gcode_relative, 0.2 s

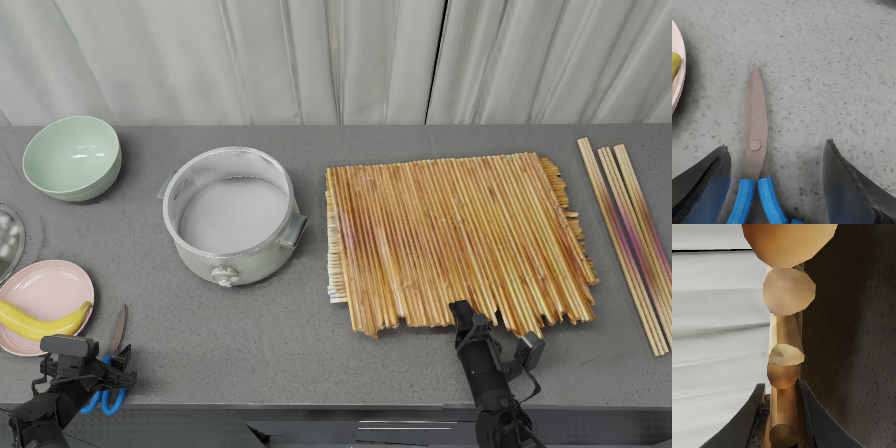R 348 -198 96, 96 15 -24, -24 -2 -97, 12. L 294 405 51, 72 -8 -69, -17 -98 -7, 51. Camera 1 -8 1011, 49 2 -87, 0 -100 -3

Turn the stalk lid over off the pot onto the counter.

T1 G91 G1 X-1.3 Y0.5 Z-5.7 A-0.3 B2.6 C0.0 S31.3
T2 G91 G1 X-0.7 Y2.9 Z-4.5 A0.0 B0.0 C0.3 S50.1
